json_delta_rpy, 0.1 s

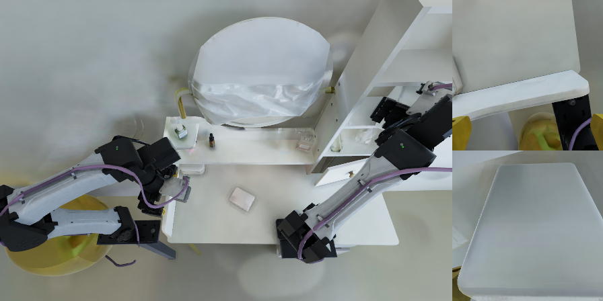R 200 -493 407, 78 -49 -39, -53 -85 1, 93. L 72 142 190, -5 -19 -98, -97 23 0, 94. Camera -172 -37 878, 50 0 -87, -1 -100 -1

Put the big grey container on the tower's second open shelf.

{"right": {"position": {"x": -1.6, "y": 1.2, "z": -3.3}, "rotation": {"roll": -1.8, "pitch": -3.1, "yaw": -0.1}, "grip": 1.00}, "left": {"grip": 1.00}}
